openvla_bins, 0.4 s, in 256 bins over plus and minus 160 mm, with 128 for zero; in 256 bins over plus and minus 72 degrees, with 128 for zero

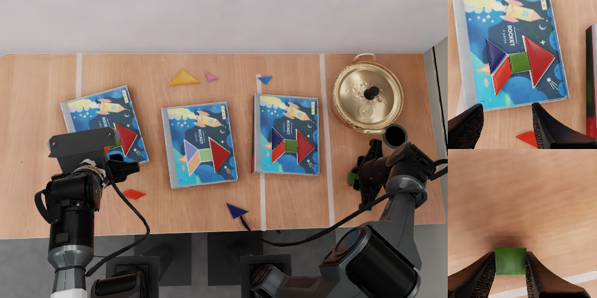R 317 71 851, -9 21 97, -25 94 -22, 28. L -250 33 744, -13 -16 98, 98 -17 10, 48. Camera 853, 7 -19 -98

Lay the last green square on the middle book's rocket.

54 115 116 129 127 119 46 128 128 128 128 128 128 120
